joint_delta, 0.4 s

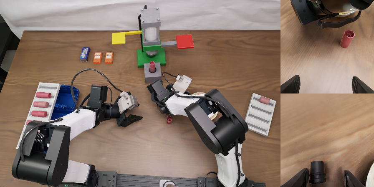R joints 38 120 62 -10 49 59, 394 -107 27, 66 -46 -60, -54 -84 5, 44. L joints -8 89 31 0 53 45, 268 82 83, 21 -83 -52, -94 -32 13, 58. Camera -6 -4 856, 41 10 -90, 6 -100 -8

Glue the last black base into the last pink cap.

R507485507506511505501 L465595462636589609501
